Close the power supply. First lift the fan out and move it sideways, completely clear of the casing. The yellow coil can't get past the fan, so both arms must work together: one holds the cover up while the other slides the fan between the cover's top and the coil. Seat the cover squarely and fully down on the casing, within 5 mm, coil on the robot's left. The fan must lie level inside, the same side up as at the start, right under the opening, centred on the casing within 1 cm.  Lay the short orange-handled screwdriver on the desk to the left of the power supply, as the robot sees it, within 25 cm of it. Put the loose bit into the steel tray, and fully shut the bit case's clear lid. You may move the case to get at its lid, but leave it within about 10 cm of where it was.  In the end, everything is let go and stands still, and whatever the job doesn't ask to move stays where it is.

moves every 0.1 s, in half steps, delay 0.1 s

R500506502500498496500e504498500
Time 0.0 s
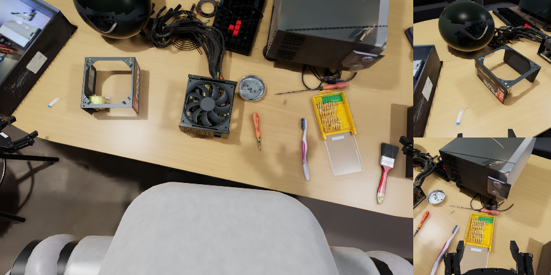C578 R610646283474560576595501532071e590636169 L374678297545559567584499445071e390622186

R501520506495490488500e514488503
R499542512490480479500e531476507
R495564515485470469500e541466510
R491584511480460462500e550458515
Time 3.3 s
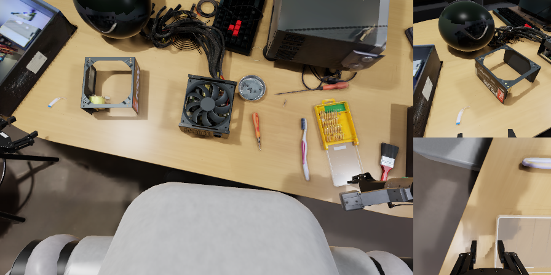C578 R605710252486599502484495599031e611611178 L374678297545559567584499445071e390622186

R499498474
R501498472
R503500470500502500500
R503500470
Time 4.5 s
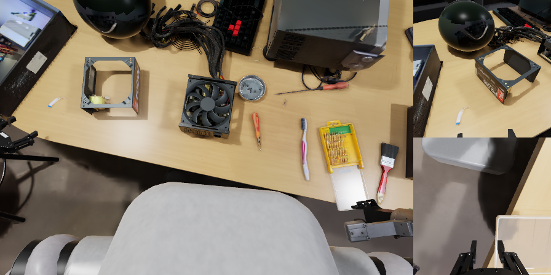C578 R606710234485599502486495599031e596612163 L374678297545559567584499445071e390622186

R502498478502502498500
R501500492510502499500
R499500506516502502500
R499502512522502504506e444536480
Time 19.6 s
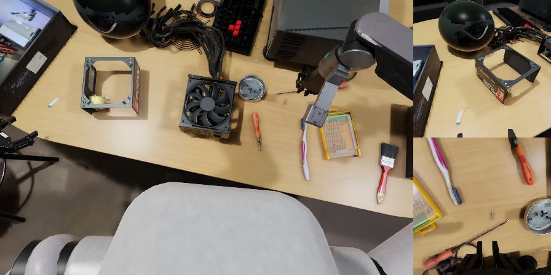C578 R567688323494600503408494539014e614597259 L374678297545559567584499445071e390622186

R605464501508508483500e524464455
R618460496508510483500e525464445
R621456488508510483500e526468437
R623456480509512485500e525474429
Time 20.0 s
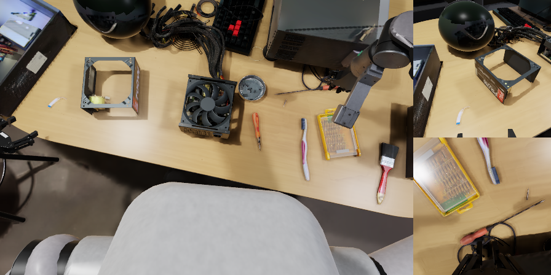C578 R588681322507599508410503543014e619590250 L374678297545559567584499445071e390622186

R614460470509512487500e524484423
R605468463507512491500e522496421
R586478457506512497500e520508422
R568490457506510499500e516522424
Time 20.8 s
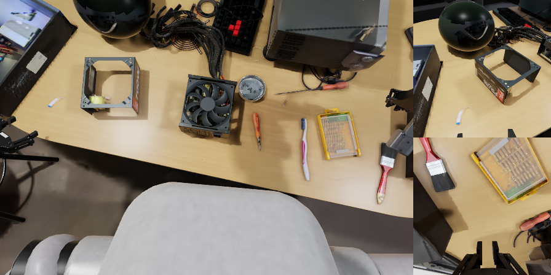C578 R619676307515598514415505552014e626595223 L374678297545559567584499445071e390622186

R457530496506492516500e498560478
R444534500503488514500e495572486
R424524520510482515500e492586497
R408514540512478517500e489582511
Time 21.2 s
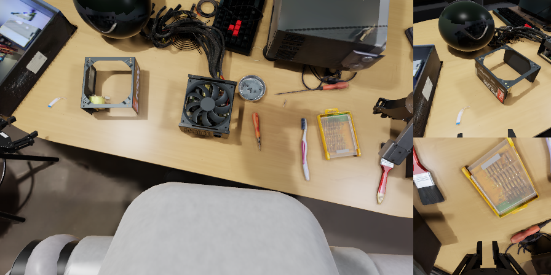C578 R612682305506598517412497547014e626605219 L374678297545559567584499445071e390622186

R410506539512480515500e488562521
R425500536511482509500e490546523
R430500527507482507500e490536523
R440500524505484506500e490528523
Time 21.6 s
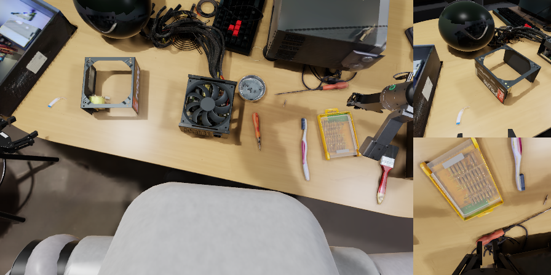C578 R596684312495597523406488533014e624618222 L374678297545559567584499445071e390622186

R456498521504488504500e494520519
R473498513504494504500e495512511
R488498505e498504502
R494500501
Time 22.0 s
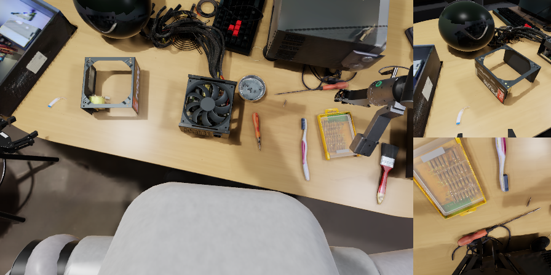C578 R589684315492596526405485526014e623621225 L374678297545559567584499445071e390622186

R496500500
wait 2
R494502501e498502504
R486508501496502504500e497506508
R476518500495502509500e495510515
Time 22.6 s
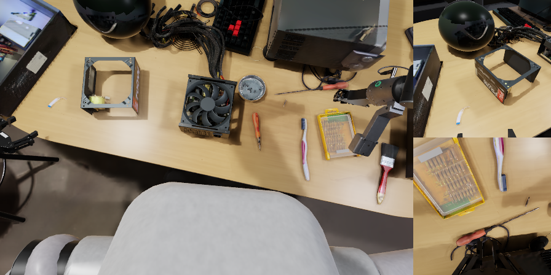C578 R588684315491596526405484526014e622622225 L374678297545559567584499445071e390622186

R468526505493502511500e492514521
R456530504489504511500e491516531
R444532508487504511500e488518539
R439532510487502511500e487516546
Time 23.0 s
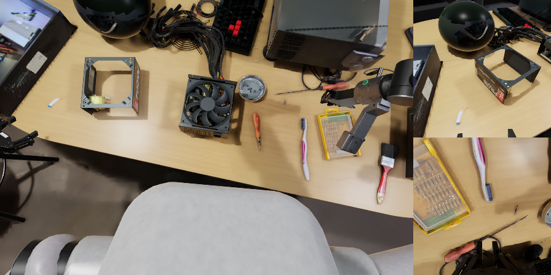C578 R580690315484597519407478530014e621624230 L374678297545559567584499445071e390622186

R433534511487500511500e483512552
R433532511485500510500e482508558
R435528511484500506500e480502564
R443524514486498499500e479494566
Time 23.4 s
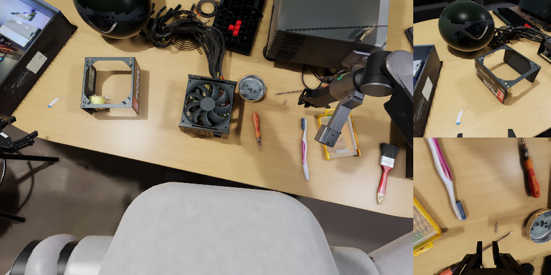C578 R566697316476597509409474533014e617626241 L374678297545559567584499445071e390622186

R451522513485496495500e477486569
R463518514487498491500e477478569
R477514514489498487500e476472565
R490510517490498485500e476466559
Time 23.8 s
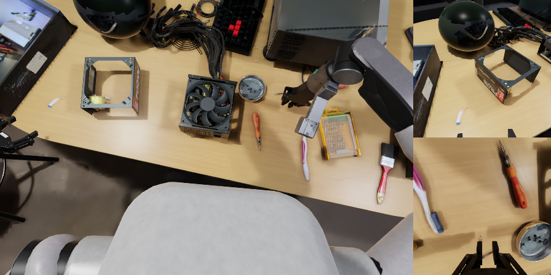C578 R556702318479598498408481535014e613624254 L374678297545559567584499445071e390622186

R502506520492500483500e477464555
R514500521496502482500e481462546
R518498520496502482500e484464538
R520496518498502484500e485468530
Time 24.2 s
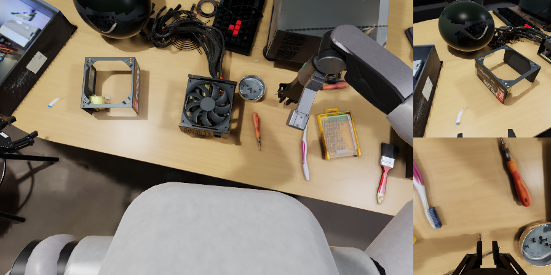C578 R556703321490599493407493536014e609617264 L374678297545559567584499445071e390622186

R518496514499500488500e488476521
R515498509499500492500e493484513
R509498505e496492504
R504500502
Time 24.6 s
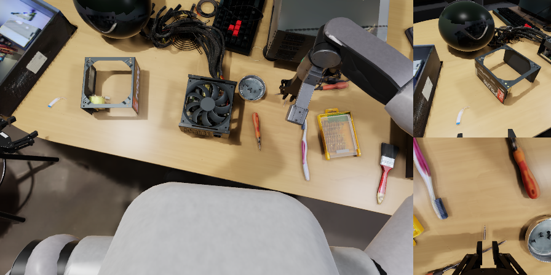C578 R558702323496600492407499536014e606613268 L374678297545559567584499445071e390622186

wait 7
R500502500
R500506500
R500508500
R500508498e497474508
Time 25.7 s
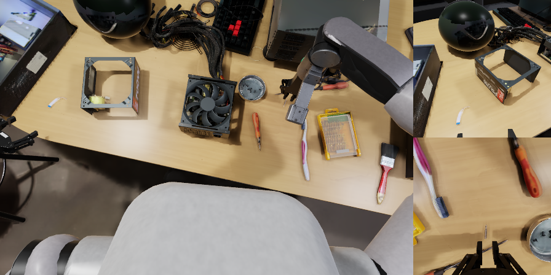C578 R559703323497600492407500536014e606612268 L374678297545559567584499445071e390622186

R500508498e497466512
R506502501
R500504502
R498506500
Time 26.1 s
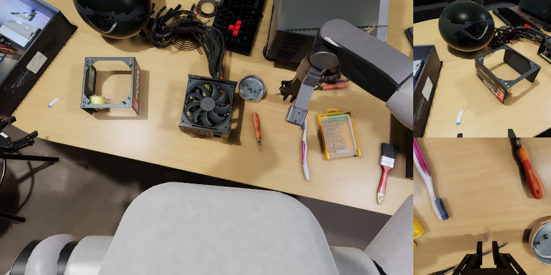C578 R559704323497600492407500536014e606609270 L374678297545559567584499445071e390622186

R498508498e495480509
R500506498e495476509
R504502502
R498504502
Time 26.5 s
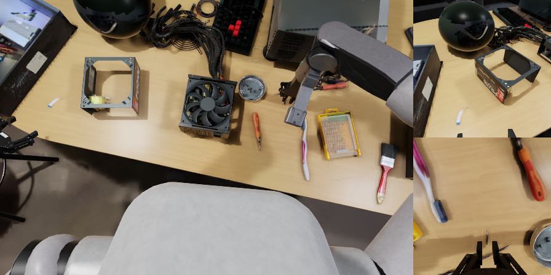C578 R559706322497600492407500536014e605606271 L374678297545559567584499445071e390622186

R498506500
R500508500500502500500e495486507
R500508498e495484507
R502504500
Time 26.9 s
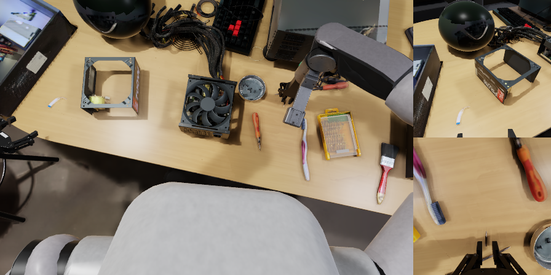C578 R559707322497600492407500537014e604605272 L374678297545559567584499445071e390622186

R498506500
R498508500
R500508498
R500506498
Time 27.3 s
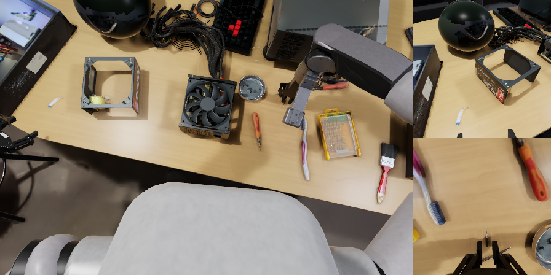C578 R559708322497600492407501537014e604605272 L374678297545559567584499445071e390622186

R498506498e495490507
R498508500e495488507
R500506502
R500506502
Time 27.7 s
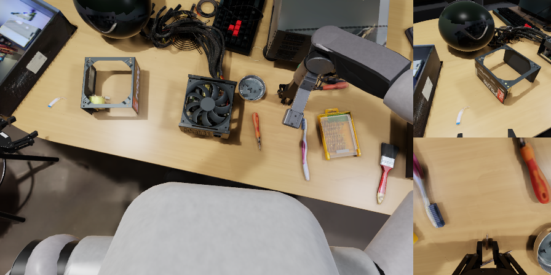C578 R559709322497600492407501537014e603604273 L374678297545559567584499445071e390622186

R500506500
R500506498
R498506498
R498508500
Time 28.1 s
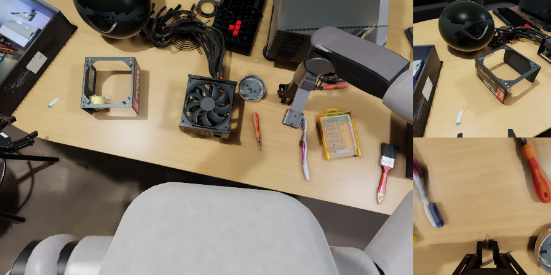C578 R559710322497600492407501537014e603604273 L374678297545559567584499445071e390622186

R498508500
R500508498
R500508498
R500506498
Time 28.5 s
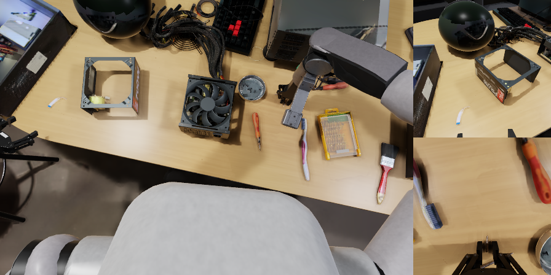C578 R559711322497600492407501537014e602604274 L374678297545559567584499445071e390622186

R498506498
R500500500
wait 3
R500504500500500500495
R500506500500500500495
R498506498500500500495
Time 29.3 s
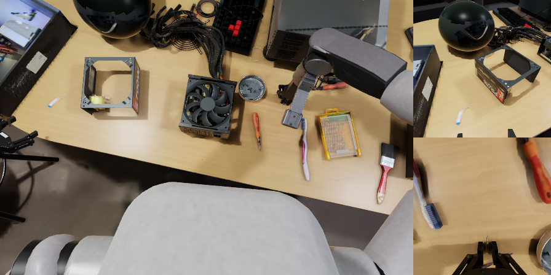C578 R559712322497600492407500537010e602605274 L374678297545559567584499445071e390622186

R500506498
R500506498500500500495
R500504498
hold
